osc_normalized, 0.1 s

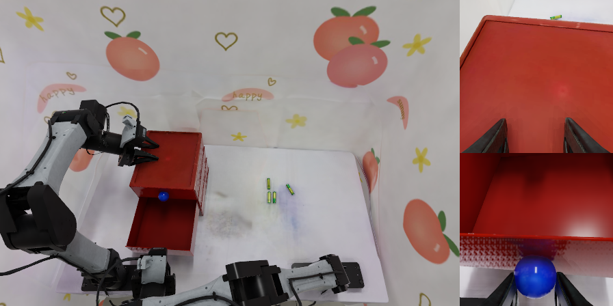R 33 167 113, 82 11 -57, 4 -99 -14, 29. L 313 191 229, 9 -83 -55, -99 -10 -1, 41. Camera -89 -44 866, 52 2 -85, -1 -100 -2

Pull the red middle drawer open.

[0.000, 0.000, 0.000, 0.000, -0.005, -0.001, 0.62, 0.000, 0.000, 0.000, 0.000, 0.000, 0.000, 0.19]
